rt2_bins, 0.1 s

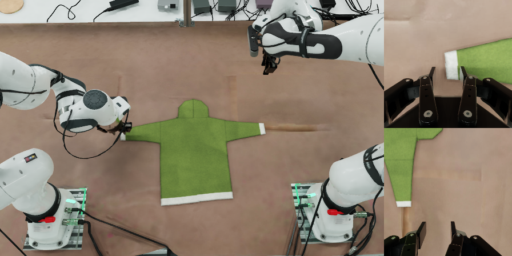R 480 -305 232, -1 0 -100, 100 -2 -1, 43. L 303 304 42, 17 1 -99, 0 -100 -1, 42. Camera -233 20 1125, 45 -2 -89, -3 -100 1

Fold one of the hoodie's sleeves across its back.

0 129 129 127 128 128 128 131 128 128 128 128 128 128 131
